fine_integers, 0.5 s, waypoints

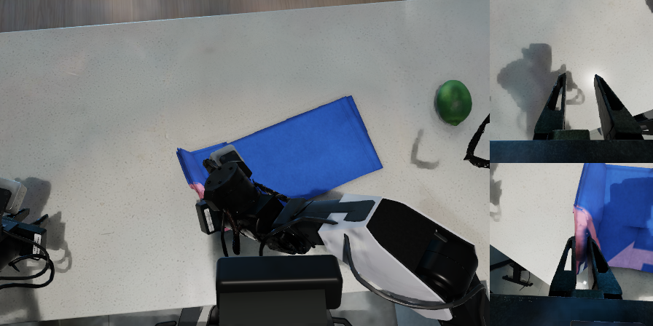R 300 86 116, 31 49 -82, 40 -85 -35, 12. L 272 365 168, 54 -15 -83, -27 -96 0, 29. Camera 141 30 1014, 25 0 -97, -1 -100 0
30039,8626,11597,-25920,-4464,-5678,1220,27168,36522,16807,29021,-4039,8895,2888

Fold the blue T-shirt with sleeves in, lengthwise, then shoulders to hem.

31939,4486,17559,-25747,-3579,-6407,0,27281,36496,17001,28978,-4127,9054,3022
